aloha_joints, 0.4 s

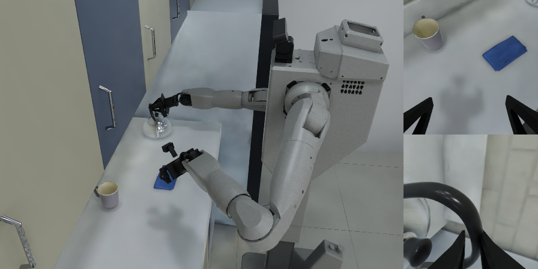R joints -17 -36 10 69 57 12 14, 767 -475 158, 93 11 -35, 34 10 93, 17. L joints 34 67 -57 -125 78 37 -23, 508 158 248, 57 -41 -71, -58 -81 0, 88. Torso joints -85. Base. Camera 164 1419 1325, 14 -81 -56, -99 -16 0
[0.591, 1.167, -1.003, -2.186, 1.361, 0.650, -0.396, 0.98, -0.300, -0.629, 0.167, 1.197, 0.999, 0.210, 0.243, 0.19, -0.085, 0.000, 0.000, 0.000]

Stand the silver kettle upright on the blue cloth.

[0.591, 1.167, -1.003, -2.186, 1.361, 0.650, -0.396, 1.00, -0.303, -0.633, 0.161, 1.209, 0.996, 0.218, 0.257, 0.00, -0.085, 0.000, 0.000, 0.000]
